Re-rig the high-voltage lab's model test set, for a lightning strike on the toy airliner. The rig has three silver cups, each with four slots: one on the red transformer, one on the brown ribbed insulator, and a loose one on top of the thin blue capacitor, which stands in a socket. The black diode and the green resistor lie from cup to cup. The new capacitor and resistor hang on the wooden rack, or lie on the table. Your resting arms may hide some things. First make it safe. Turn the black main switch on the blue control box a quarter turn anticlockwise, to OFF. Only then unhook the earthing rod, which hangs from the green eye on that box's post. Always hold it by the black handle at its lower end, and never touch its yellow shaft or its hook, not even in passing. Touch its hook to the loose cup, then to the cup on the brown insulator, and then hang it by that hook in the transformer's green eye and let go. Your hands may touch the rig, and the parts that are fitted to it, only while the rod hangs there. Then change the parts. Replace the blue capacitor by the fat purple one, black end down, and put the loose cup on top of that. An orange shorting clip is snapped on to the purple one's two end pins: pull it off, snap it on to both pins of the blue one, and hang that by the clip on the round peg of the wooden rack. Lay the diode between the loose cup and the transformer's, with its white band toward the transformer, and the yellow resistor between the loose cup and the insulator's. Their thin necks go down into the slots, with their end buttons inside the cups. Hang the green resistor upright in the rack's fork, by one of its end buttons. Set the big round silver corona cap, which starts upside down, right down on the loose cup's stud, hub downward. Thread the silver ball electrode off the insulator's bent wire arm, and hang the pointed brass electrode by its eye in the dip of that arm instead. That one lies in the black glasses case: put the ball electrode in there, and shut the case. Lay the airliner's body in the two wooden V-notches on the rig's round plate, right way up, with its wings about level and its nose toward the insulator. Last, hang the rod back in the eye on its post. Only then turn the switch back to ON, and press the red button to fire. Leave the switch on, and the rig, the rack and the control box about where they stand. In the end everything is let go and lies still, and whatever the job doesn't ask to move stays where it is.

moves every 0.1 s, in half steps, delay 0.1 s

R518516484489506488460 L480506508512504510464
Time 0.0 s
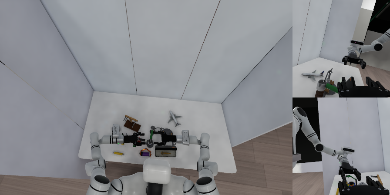C563 R509785317400503506506508600063e580757266 L493791317599514504508473404062e427754271

R538530467480512478460 L460510518523508519464
R547542456478516474460 L450508528528512524477
R545542458477518475469 L451506529526512525494
R544540459478520477481 L449506531527512526500
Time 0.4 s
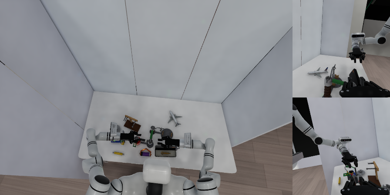C563 R516789312402517511514518597020e582761254 L487792320597524502505487401028e424751274

R542538460478520477500e517498416 L449506531529512525500
R541536462478520477500e518492420 L451506532528512524500
R545534466480522475500 L451506532528512524500
R541534467480522475500 L451506529526512525500
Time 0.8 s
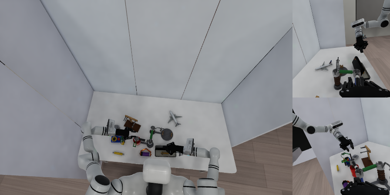C563 R524796304409535520531530590000e584761237 L477794326591540500496508400027e419745279

R538532470480522475500 L450506528526514525500
R528524477485520481500 L448506521528516524500
R519516482488516487500e507486458 L447504517525516523500
R513512488490512490500e512484466 L447506508523518525500
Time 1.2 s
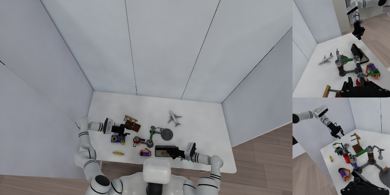C563 R531803298421554528552536578000e583759224 L465795332582557500481527406027e415739282

R519512488492510488500 L446506504523518525500
R520516484488518484500 L445506494522520523500
R523520481484524480500 L441506487519522523500
R516514485488520484500 L441506484519522523500
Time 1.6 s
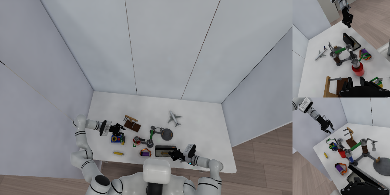C563 R535805295430564531564536568000e583757218 L454796332571571500462538416027e411737281

R512508492493512490500e502488476 L443506483519522523500
R506506495496510493500e511488482 L445510483516524523500
R512510492495508491500 L448510486516524523500
R510508493493508493500 L457514489515524525500
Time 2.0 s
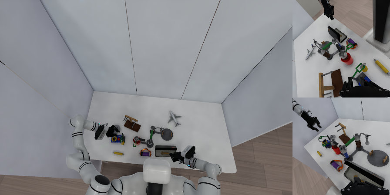C563 R537807293438571534573535559000e582755213 L443798329558582499442541430027e407736278

R509506495496508493500 L461518487515526525500
R503502494 L471522492513528523500
Re511492495 L475526493511528523500
Re518492499 L484528498509528522500
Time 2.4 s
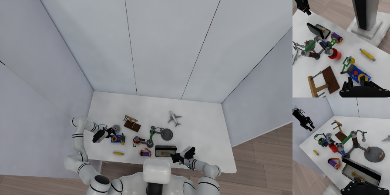C563 R539808292443574535577533555000e581754212 L435802327542591498422535447027e406736277

L492530500508528523500
L497532503508530523500
L500534503508532520500
L499534501506530521500
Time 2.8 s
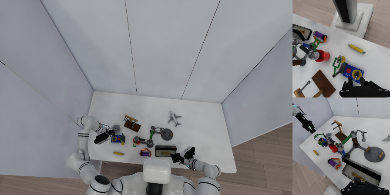C563 R539808292443574535577533555000e583753211 L433809326526597496408523468027e407737277

L499534501508530523500
L500534503509530522500
Re513494502 L500536503506530521500
Re514494500 L500542500504524516500
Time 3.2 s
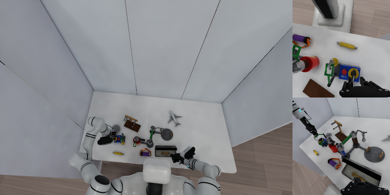C563 R538808292443574535577533555000e583753211 L432816326508600497401508490027e410739278

L504542502504516510500
L501538499503510506500
L500524497501506504500
L499520499
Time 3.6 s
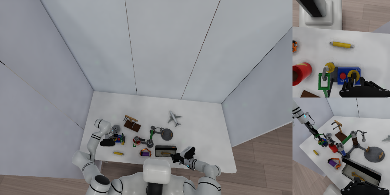C563 R539808292443574535577533555000e584753211 L432824327501600499400501501027e413742278

L501520499
L501518499
L501516499
L501514499
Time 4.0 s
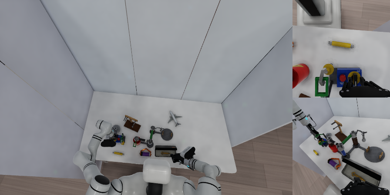C563 R539808292443574535577533555000e584753211 L432827327500600499400500501027e414743277

L501514499
L500514497
L500512497
L500508497
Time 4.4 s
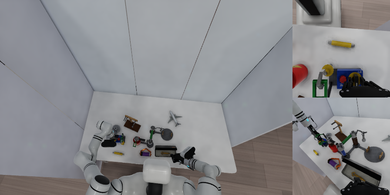C563 R539808292443574535577533555000e584752211 L432829327500600499400500502027e414744277

L500504500
hold
hold
hold
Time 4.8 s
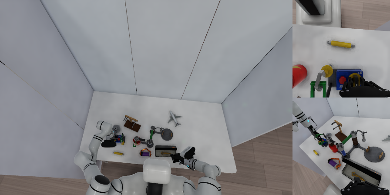C563 R539808292443574535577533555000e584752211 L432830326500600499400500501027e415744277

hold
L501502501500500500483
L501504504501500499483
L500504503501502499490
L500504503
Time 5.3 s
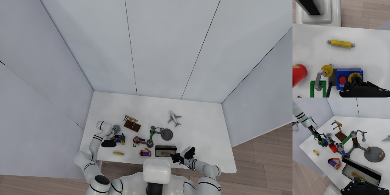C563 R539808292443574535577533555000e584752211 L432831327500600500400500502012e415744277

L501502501500468500500
L500500500500436500500
L501500499500430500500
L501500499500432500500
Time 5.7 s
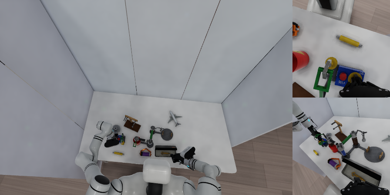C563 R539808292443574535577533555000e584752211 L432831327500600500404500471010e416745276

L501500499500432500500
L501500499500430500500
L501500499500430500500
L501500499500430500500
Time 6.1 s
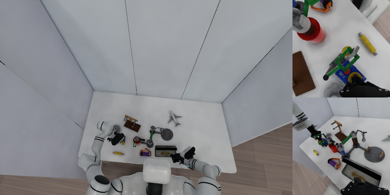C563 R539808292443574535577533555000e584752211 L431831327500600500432500426010e420748275

L501502499500430500500
L501502499499432499500
L503500500499430499500
L503500500500430500500
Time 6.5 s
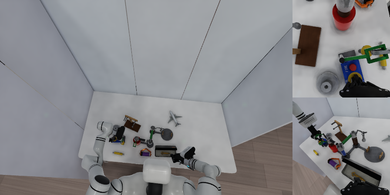C563 R539808292443574535577533555000e584752211 L431831327500600500480500402010e423750275

L503500500500462500500
L503500500500492500500
hold
hold
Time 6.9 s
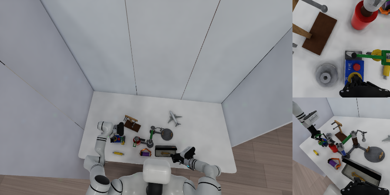C563 R539808292443574535577533555000e584752211 L431831327500600500503500400011e426751275

hold
L501500499501500499514
L501500499501500499514
L499500499500500500509
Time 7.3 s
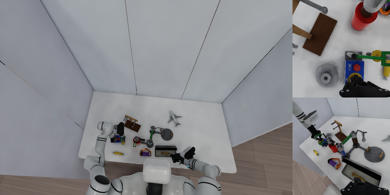C563 R539808292443574535577533555000e584752211 L432831327500600500503500400015e426751275

hold
R496516504 L499472501
R491532508 L499444501
R490534510 L502448490506494489500e469498482
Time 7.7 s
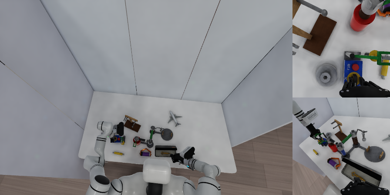C563 R538809292443574535577533555000e584753211 L432829327500600500503500400024e425751275

R490528510 L507466472509488478500e463510449
R491524508 L502488455509484472500
R493522510e507502507 L506498456511484471500
R493520507e512500507 L507502458510484469500
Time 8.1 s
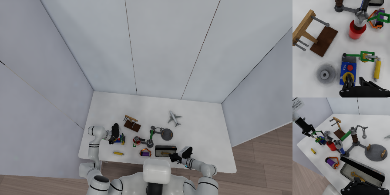C563 R536816294443574535577533555000e582754212 L434821322516598508512506401024e420753265

R498518504 L508502459511484468500
R498516504 L508502459511482468500
R497516506 L510502458511482468500
R494514505 L511500468511484468500
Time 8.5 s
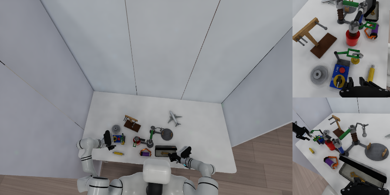C563 R536819295443574535577533555000e583754213 L435821315535592517523509403024e419756251

R493512504 L512500475510484466500e499498443
R496506504e513498505 L513500485507484466500e494496459
Re517494503 L509498492507484466500
R504502499 L513498505507486466500
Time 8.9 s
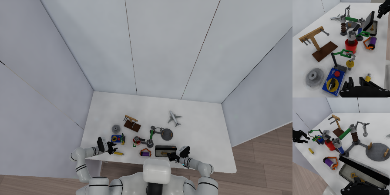C563 R535822296443574535577534555000e583755214 L439821310556577530537508408024e419757240

L512498510505488470500
L508498512503492480500
L505502509503494486500
L505506506502496487500
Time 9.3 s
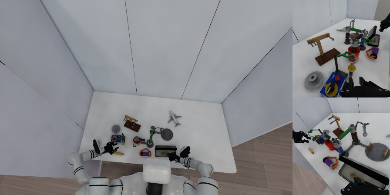C563 R535822296443574535577533555000e584754214 L441821311567565537545504411024e419757240

L504508504502496487500
L503508506503496489500
Re511496503 L504508504502494487500
Re511496503 L501504504500496492500
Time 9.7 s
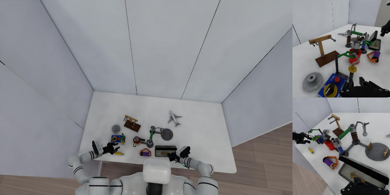C563 R535822296443574535577533555000e584754214 L443823312571558540548501412024e418756243

hold
hold
hold
hold
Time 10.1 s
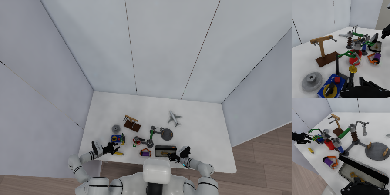C563 R535822296443574535577533555000e585754214 L443823313572556541549499413024e418756244

L512510507501502501509
L526520516501502501509
L535522517500502500506
L528518512
L522516509
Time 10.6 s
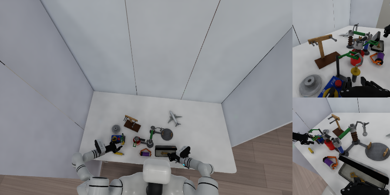C563 R535822296443574535577533555000e585754214 L447826316572556541549501413033e420757246

L518514508
L517510506
L515508505
L514508503
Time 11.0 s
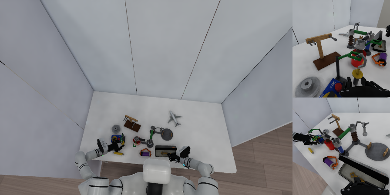C563 R535822296443574535577533555000e585754214 L450829318572556541549501413033e421758248

L511508503
L511508503
L511508503
L508504500e493498498
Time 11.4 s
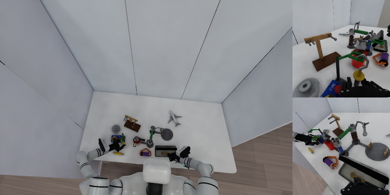C563 R535822296443574535577533555000e585754214 L452830319572556541549501413033e422758248

L504502499e492496497
L497502497
hold
hold
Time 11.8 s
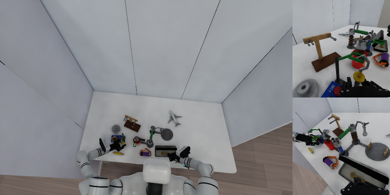C563 R535822296443574535577533555000e585754214 L453830319572556541549501413033e421758248

hold
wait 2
L500500500500500500468
L500500500500500500468
L500500500500500500481
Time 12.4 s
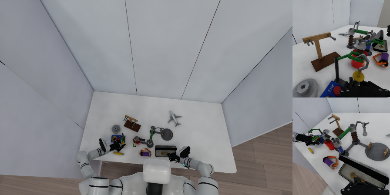C563 R535822296443574535577533555000e585754214 L453830319572556540548500413017e421758248

L500498500500500500487
L499486499500500500487
L500474497499500499487
L500474486
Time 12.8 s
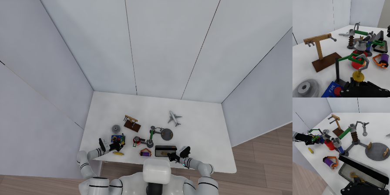C563 R535822296443574535577533555000e585754214 L452828319572556541549500413014e421758247

L501476477
L501486469
L501492466e496496460
L514486457495500510490e511498435
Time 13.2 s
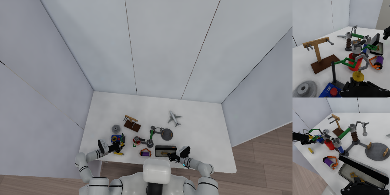C563 R535822296443574535577533555000e585754214 L453824314573556540548500412014e423758240

L520476454489498521490
L536472450486500526490
L541470450486500529490
L528480468492500521490e503488456
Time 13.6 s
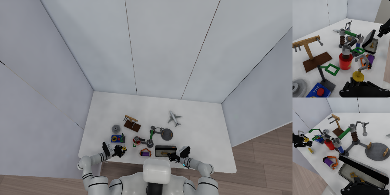C563 R535822296443574535577533555000e585754214 L458819305563569535549499413014e427758228

L532484473491500522490e490486469
L534482466485498531490
L530482477492502521490
L536490486492502518490e498506518
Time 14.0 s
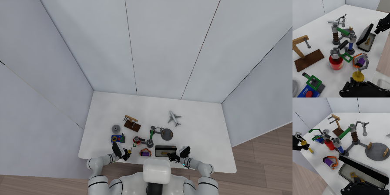C563 R535822296443574535577533555000e585754214 L466815298550582529550500413014e430757223

L553494483486498526490e503514544
L546490490492504521490
L545496504494504520490
L559504508489500524490
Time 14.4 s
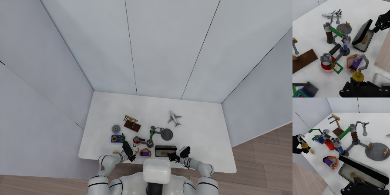C563 R535822296443574535577533555000e585754214 L475814295537590522551500414014e432760231

L569498512491502520490e535514604
L556506524494502517490e511500608
L541514533495504515490
L534512531497504511490
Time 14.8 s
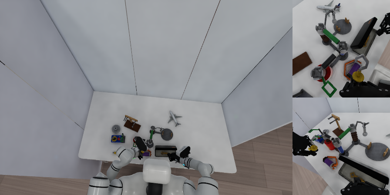C563 R535822296443574535577533555000e585754214 L487816298524596515552501414014e439762250

L530510526497502508490
L526508522498500507490e507486557
L518510516
L508514512
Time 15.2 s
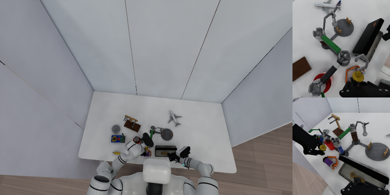C563 R535822296443574535577533555000e585754214 L493818303519597513551502414014e441760262

L504514507499500501490e486490526
L504510507e482486536
L501510510500502503490
L501510507
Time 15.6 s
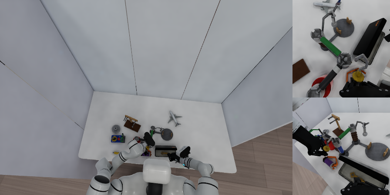C563 R535822296443574535577533555000e585754214 L494821304518598512551501414014e439758267

L505510506500500503490
L504508504e485482533
L503504503e481484532
L494500508
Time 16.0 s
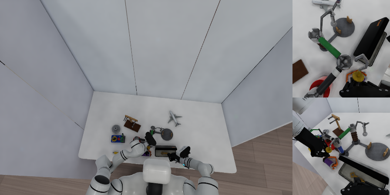C563 R535822296443574535577533555000e585754214 L496823305517598512551501414014e438757270

L497500503
hold
hold
L499504501
L499510501503502500490
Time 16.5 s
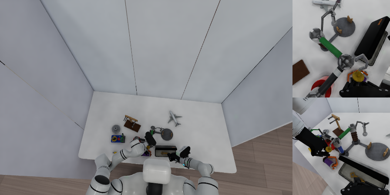C563 R535822296443574535577533555000e585754214 L495823305517598512551502414014e437756272

L497510500e480488516
L497508500e477484525
L497504506
L497506503
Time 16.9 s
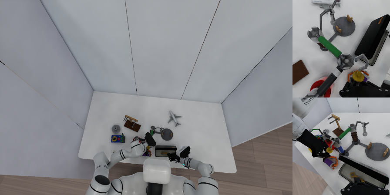C563 R535822296443574535577533555000e585754214 L495825305517598513550503414014e434754274

L500506500
L500506500e487486521
L500506500e485482525
L497506506
